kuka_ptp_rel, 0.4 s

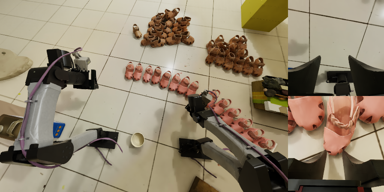R joints 18 72 27 -16 31 43, 252 -298 30, 55 -37 -75, -55 -83 0, 38. L joints 10 78 82 -68 5 9, 278 350 228, 45 0 -89, -1 -100 0, 68. Camera 57 4 728, 34 7 -94, 9 -100 -4

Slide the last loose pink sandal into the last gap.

R: PTP_REL {A1 0.08, A2 -0.05, A3 -0.14, A4 0.02, A5 0.01, A6 0.10}
L: GRIP(68.8)
